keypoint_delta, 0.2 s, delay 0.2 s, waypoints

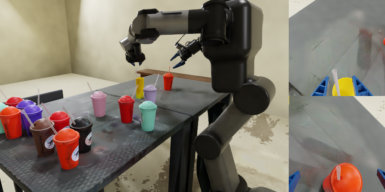R 216 233 1554, -74 64 22, -8 -41 91, 100. L -48 221 1399, 6 58 81, 100 -8 -1, 29. Camera 459, 0 30 95, 100 -1 0

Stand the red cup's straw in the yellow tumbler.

R501500500500503496499499504 L499484489505499500496499501
